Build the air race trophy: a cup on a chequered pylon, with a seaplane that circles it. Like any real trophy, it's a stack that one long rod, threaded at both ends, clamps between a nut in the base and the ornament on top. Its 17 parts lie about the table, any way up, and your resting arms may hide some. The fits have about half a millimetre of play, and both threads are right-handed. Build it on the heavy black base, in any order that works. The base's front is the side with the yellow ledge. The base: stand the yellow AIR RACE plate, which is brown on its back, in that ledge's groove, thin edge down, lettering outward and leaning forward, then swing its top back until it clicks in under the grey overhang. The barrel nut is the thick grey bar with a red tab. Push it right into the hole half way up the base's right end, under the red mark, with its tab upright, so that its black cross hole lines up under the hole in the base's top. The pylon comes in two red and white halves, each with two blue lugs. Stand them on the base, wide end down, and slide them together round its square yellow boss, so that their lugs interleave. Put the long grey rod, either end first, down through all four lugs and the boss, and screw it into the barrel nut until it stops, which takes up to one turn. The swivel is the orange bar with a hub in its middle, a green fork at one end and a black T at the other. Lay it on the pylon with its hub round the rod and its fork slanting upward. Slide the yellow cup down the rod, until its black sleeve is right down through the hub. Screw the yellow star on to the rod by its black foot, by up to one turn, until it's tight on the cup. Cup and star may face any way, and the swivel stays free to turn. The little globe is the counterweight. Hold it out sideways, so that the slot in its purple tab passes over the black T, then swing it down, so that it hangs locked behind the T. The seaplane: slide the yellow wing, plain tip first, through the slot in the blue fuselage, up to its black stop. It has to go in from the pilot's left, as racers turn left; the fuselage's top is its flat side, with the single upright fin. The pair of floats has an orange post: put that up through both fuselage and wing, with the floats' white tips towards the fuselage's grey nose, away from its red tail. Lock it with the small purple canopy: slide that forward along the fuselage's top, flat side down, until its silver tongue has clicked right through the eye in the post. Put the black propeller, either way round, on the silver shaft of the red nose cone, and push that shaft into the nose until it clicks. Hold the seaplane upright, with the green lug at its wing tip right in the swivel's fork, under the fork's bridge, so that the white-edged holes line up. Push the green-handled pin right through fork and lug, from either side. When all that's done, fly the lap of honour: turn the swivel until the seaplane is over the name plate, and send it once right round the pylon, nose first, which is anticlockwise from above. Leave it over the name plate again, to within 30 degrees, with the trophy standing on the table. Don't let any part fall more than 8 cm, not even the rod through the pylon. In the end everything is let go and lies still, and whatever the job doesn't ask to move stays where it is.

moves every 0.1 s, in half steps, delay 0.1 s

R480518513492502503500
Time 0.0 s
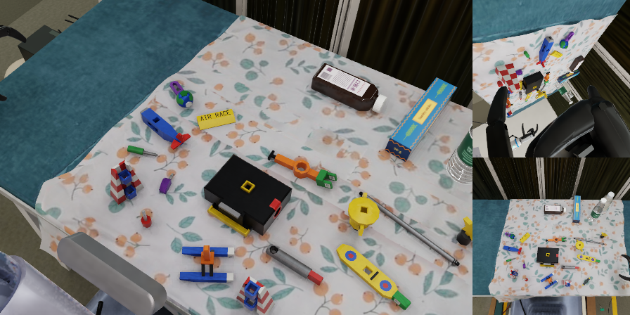C555 R576661300478568570545443569099e550597222 L403655409579560511529447580099e348590350

R460536527484502508500
R446542538481502515500
R468526524488502508500
R466526525489502509500
R460534529484502508500
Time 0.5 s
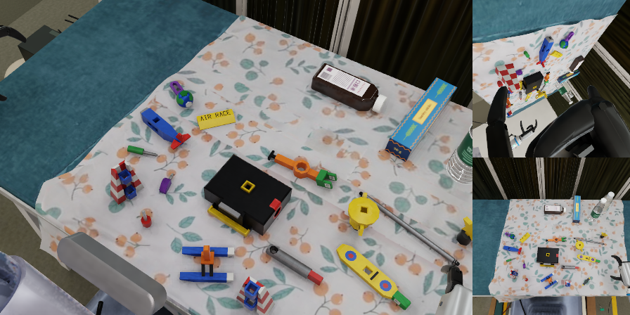C555 R568669305477576561549455575099e551598224 L403655409579560511529447580099e348590350

R445540539483500514500
R466524525489502509500
R466524525489502509460
R461534531484502508460
R446540541482502512460
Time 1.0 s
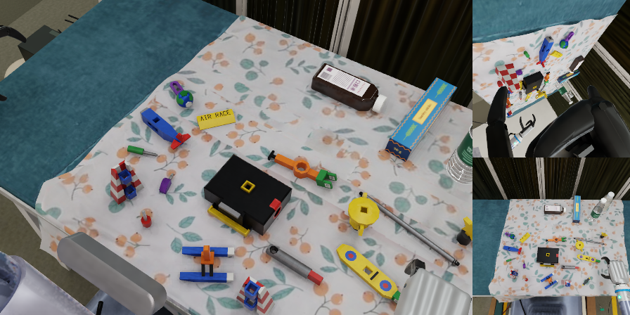C555 R558677312472582550553470579058e553602230 L403655409579560511529447580099e348590350

R465524526491502508476
R465524526492502510487
R461536528484502508500
R449536539484502513500
R466522528489502509500
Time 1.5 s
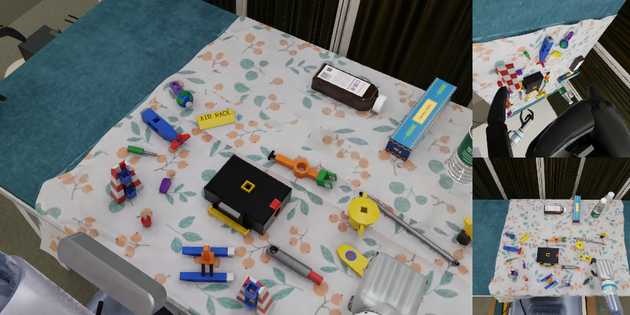C555 R547686319466586539556485582033e554609239 L403655409579560511529447580099e348590350

R473518521492502506500
R476518518492502506500
R473518521493500507500
R481514515493500504500
R484512513494502502500
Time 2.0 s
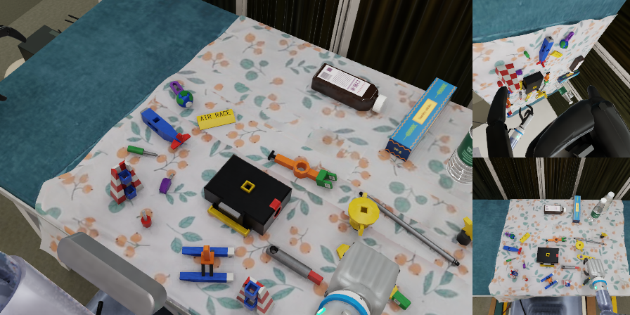C555 R541691323462587533557494582033e553614247 L403655409579560511529447580099e348590350

R488510511497502502500
R489508509497500502500
R491508508497500502500
R491508511497500502500
R489508509497500502500
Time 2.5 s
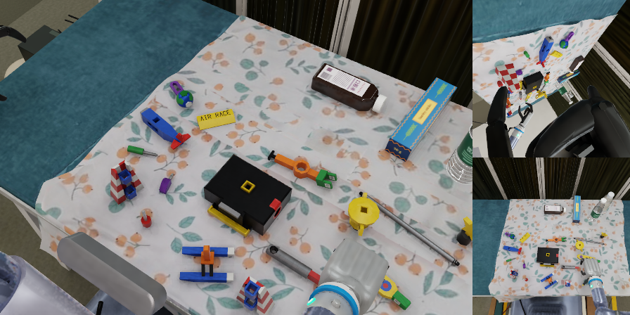C555 R539693325461587530558498582033e553616251 L403655409579560511529447580099e348590350

R494504506
hold
hold
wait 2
R498516504
R496530508
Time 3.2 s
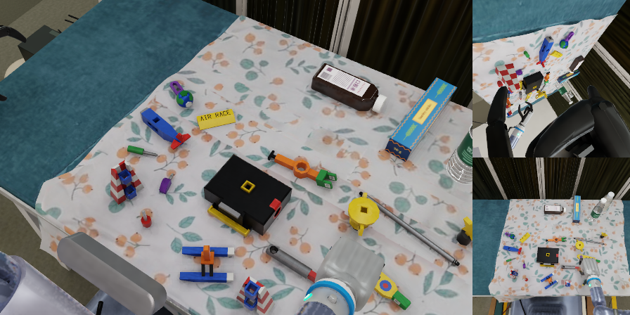C555 R538695326461587529558499581033e552617253 L403655409579560511529447580099e348590350

R492528506
R493522504
R493520504
R493520504
R493518504
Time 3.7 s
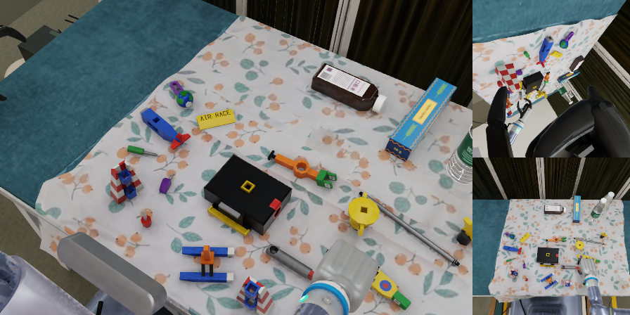C555 R537701328461587529558499581033e550621254 L403655409579560511529447580099e348590350

R497514502
R494512502
R492510503
R494508502498500501484
R496506501498500501484
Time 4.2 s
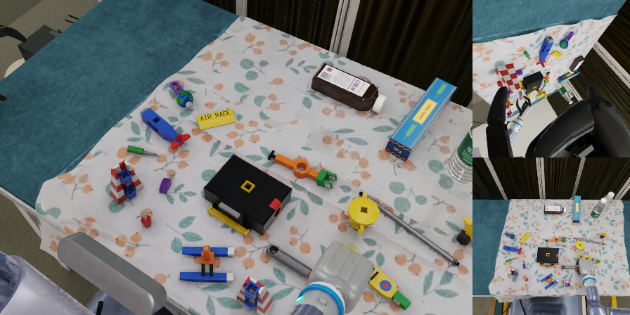C555 R536703328460587529558499581024e549623255 L403655409579560511529447580099e348590350

R500506500500500500491
R498504501
R497504499500500500487
R498504497500500500488
R501502497500500500495
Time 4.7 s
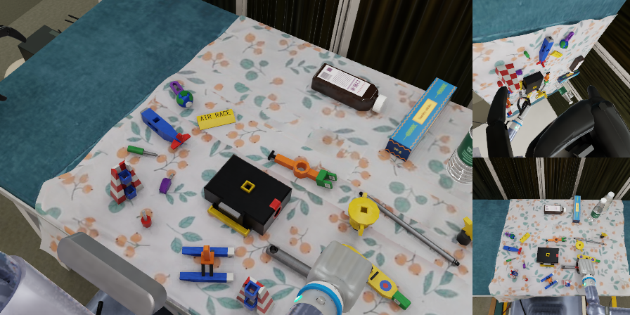C555 R536704329461587529558499581010e548623255 L403655409579560511529447580099e348590350

R501502497498500501495
R499502496498500501495
hold
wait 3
R499480498
R500458500
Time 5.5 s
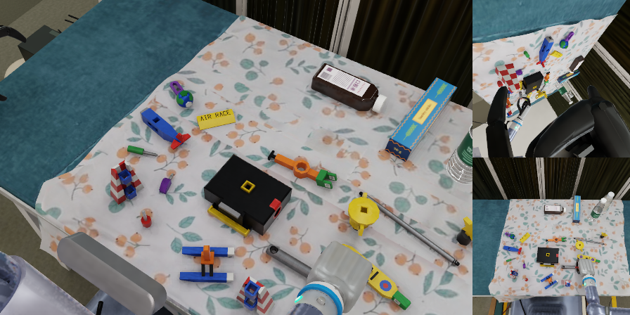C555 R536704327460587528558501581010e549622256 L403655409579560511529447580099e348590350

R512448528
R523452552
R525472563
R523488559503502501495
R519496550
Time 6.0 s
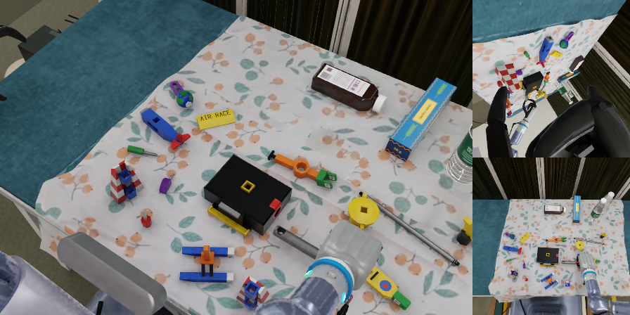C555 R541697336460587528559501581010e551617260 L403655409579560511529447580099e348590350

R514494543
R508494533
R504502521
R502510513
R498512511
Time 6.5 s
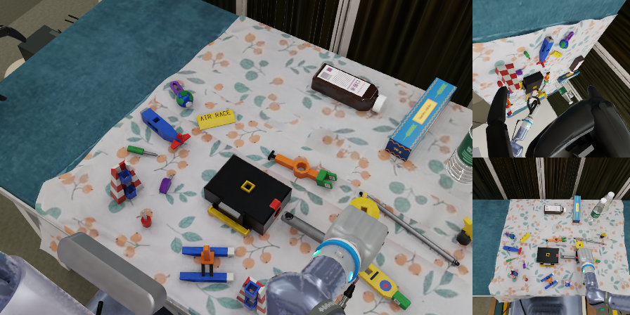C555 R543698342460587529560501580010e551616264 L403655409579560511529447580099e348590350

R499510510
R499510510
R501510509
R498508508
R500502507
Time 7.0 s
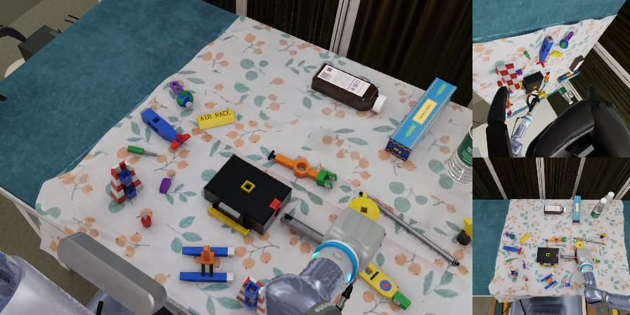C555 R543701342460587528559501580010e550618265 L403655409579560511529447580099e348590350

R499498506
R499496506
R499496506
R501496504
R501496504
R501496504
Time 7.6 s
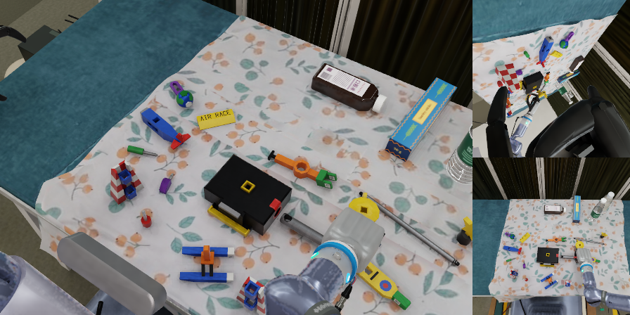C555 R543702343460587529559500581010e550619265 L403655409579560511529447580099e348590350

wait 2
R496498505498502501495
R493498507496504505495
R488498511
R487498509
R490498507
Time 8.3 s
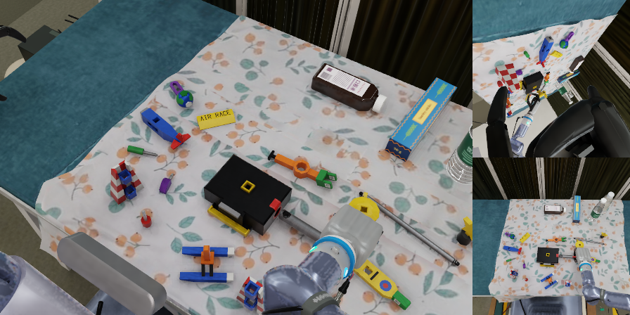C555 R541701344459587528561503579010e549619267 L403655409579560511529447580099e348590350

R490500507
R489500509
R490500507
R491498508
R500500500
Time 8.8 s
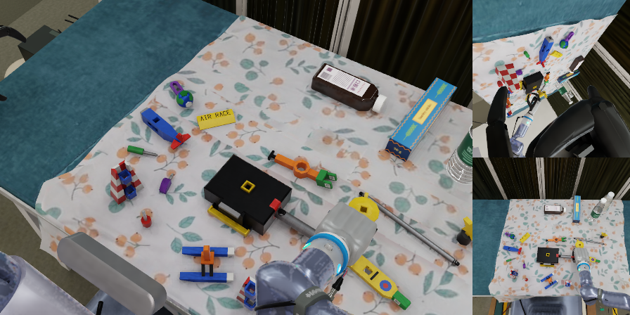C555 R540701345459587528561503579010e548619269 L403655409579560511529447580099e348590350

hold
hold
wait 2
R495500503
R490500507
R487500509
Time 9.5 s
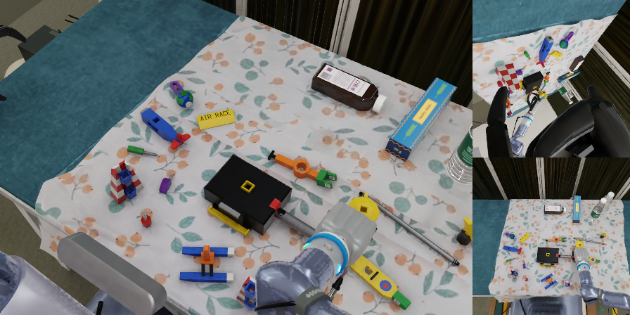C555 R539701346459587528561503579010e548620269 L403655409579560511529447580099e348590350

R488500511
R488500511
R489500509
R489500509
R489500509
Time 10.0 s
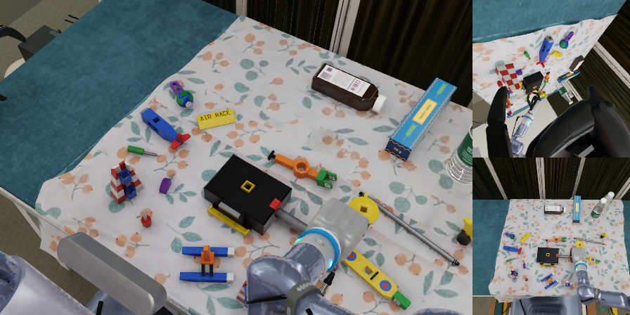C555 R537701348459587528561503579010e547621271 L403655409579560511529447580099e348590350

R489500509
R489500509
R489500509
R489500509
R489500509
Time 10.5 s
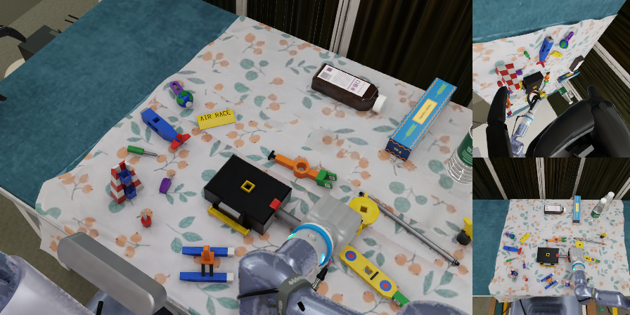C555 R534702350459587528561503580010e545622273 L403655409579560511529447580099e348590350

R488500511
R500500500
R500500500
hold
hold
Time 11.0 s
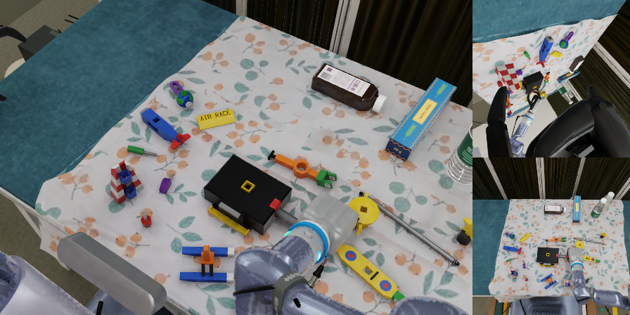C555 R533702350459587528561503579010e544622275 L403655409579560511529447580099e348590350

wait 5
R495500503
R490500507
R488500508
R500500500
R500500500500500500495
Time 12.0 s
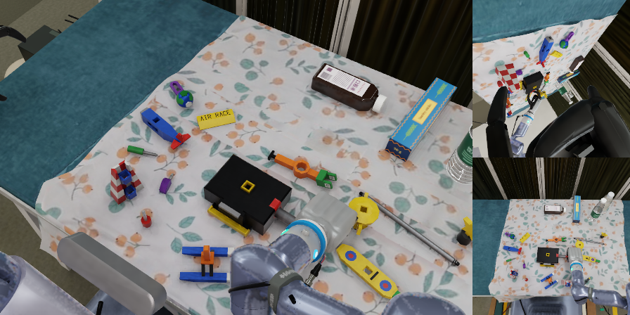C555 R533702351460587528561503579010e544623276 L403655409579560511529447580099e348590350

hold
hold
hold
hold
R495500503
R490500507
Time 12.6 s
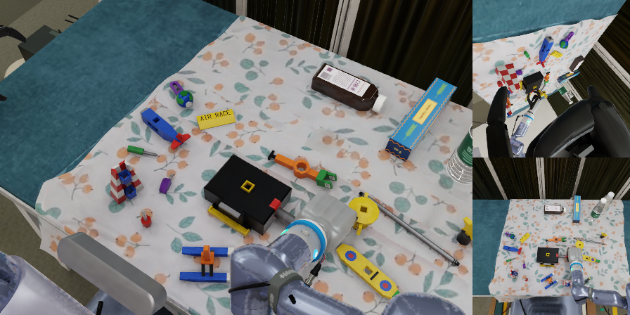C555 R533702351460587528561503579010e543623276 L403655409579560511529447580099e348590350

R500500500
hold
hold
hold
hold
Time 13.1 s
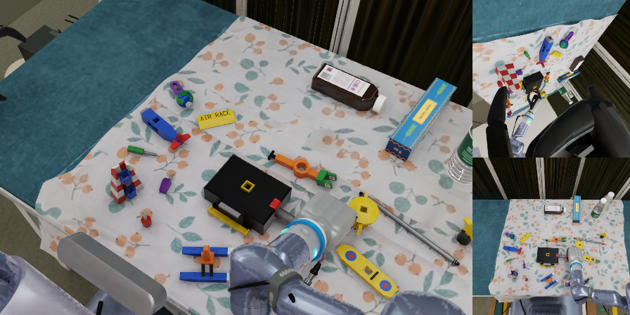C555 R533702351460587528561503579010e543623276 L403655409579560511529447580099e348590350

R498500501499500498514
R498500501499500498513
R500500500500500500509
hold
hold
hold
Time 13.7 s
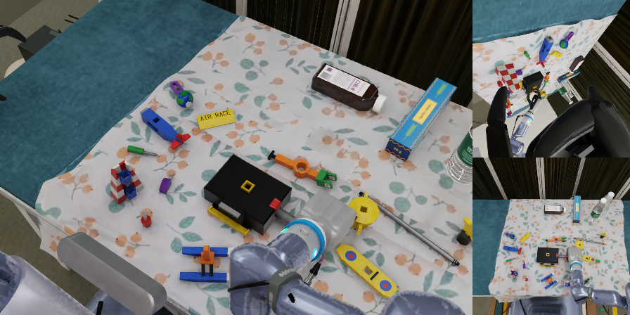C555 R533702351460587528561503579011e543623276 L403655409579560511529447580099e348590350

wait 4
R498500501
R497500499
R497500499500500500485
R498500501500500500485
R498500501500500500495
R498500501500500500495
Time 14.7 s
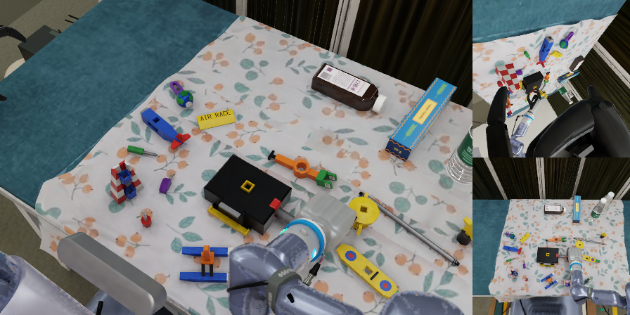C555 R532702351460587528561503579010e543623276 L403655409579560511529447580099e348590350

R498500501500500500495
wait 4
R495500503
R490500507
R490500507
R488500508
R500500500
R500500500500500500495
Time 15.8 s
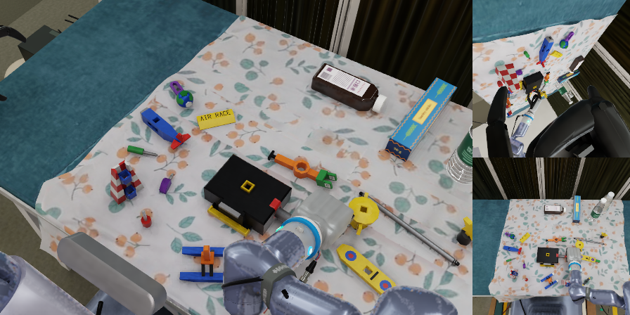C555 R532702352461588528562503579010e542623277 L403655409579560511529447580099e348590350

hold
hold
hold
hold
R497500502
R490500507
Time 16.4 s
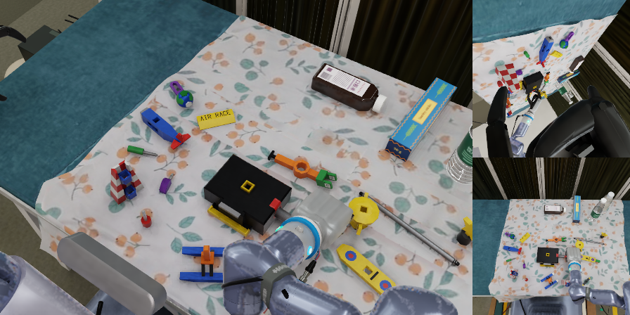C555 R531702352461588528562503579010e542623278 L403655409579560511529447580099e348590350

R490500507
R500500500
R500500500
hold
hold
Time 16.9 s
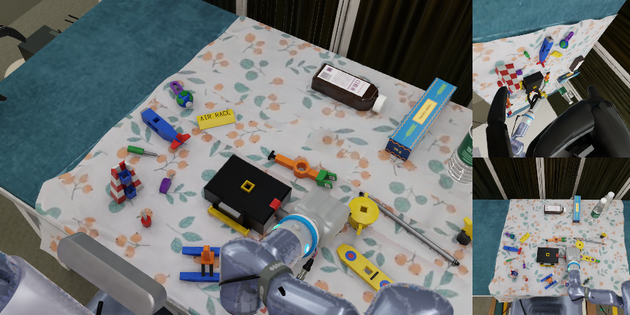C555 R531702352461588528562503579010e541624278 L403655409579560511529447580099e348590350

hold
R495500503
R490500507
R500500500
R500500500
hold
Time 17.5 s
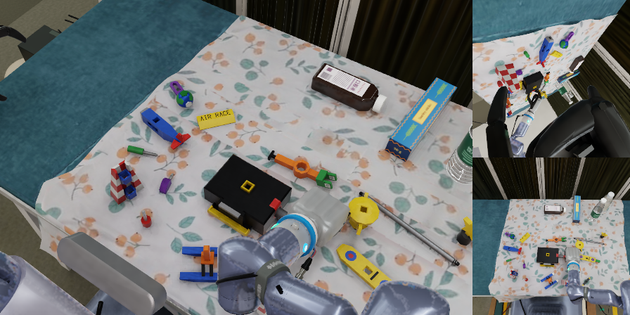C555 R530702353461588528562503578010e541624279 L403655409579560511529447580099e348590350

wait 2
R495500503
R490500507
R488500508
R500500500
R500500500
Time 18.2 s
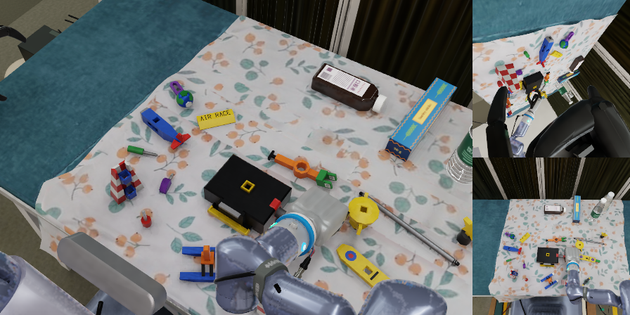C555 R530702353461588528562502578010e540624279 L403655409579560511529447580099e348590350

hold
hold
hold
R495500503
R490500507
R488500508
